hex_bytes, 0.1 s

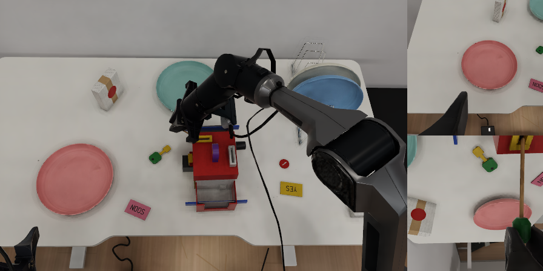R -50 652 350, -55 84 -4, 3 -3 -100, 14. L -316 544 85, -3 66 75, 100 2 3, 100. Camera 854, 2 90 44, 100 -2 0

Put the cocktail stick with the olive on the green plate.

7EB804800800800800EEB800800800800800800000
